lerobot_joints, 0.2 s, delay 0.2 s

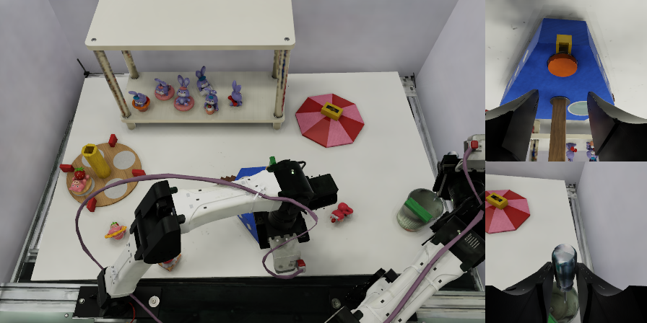R joints -51 39 46 -23 -41 -22, 230 -431 274, 97 -15 -21, -11 -98 18, 24. L joints -71 123 114 -84 -2 99, 174 -68 112, 2 5 -100, -19 98 4, 56. Camera -178 -6 942, 53 1 -85, 1 -100 -1
{"right_j1.pos": -50.9, "right_j2.pos": 39.1, "right_j3.pos": 45.5, "right_j4.pos": -23.3, "right_j5.pos": -41.5, "right_j6.pos": -21.9, "right_grip.pos": 29, "left_j1.pos": -70.9, "left_j2.pos": 122.7, "left_j3.pos": 114.4, "left_j4.pos": -83.8, "left_j5.pos": -1.7, "left_j6.pos": 98.5, "left_grip.pos": 67}

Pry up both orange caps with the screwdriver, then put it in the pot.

{"right_j1.pos": -52.1, "right_j2.pos": 42.0, "right_j3.pos": 38.9, "right_j4.pos": -17.8, "right_j5.pos": -41.9, "right_j6.pos": -23.5, "right_grip.pos": 9, "left_j1.pos": -71.7, "left_j2.pos": 122.2, "left_j3.pos": 106.7, "left_j4.pos": -75.8, "left_j5.pos": -0.8, "left_j6.pos": 97.8, "left_grip.pos": 67}
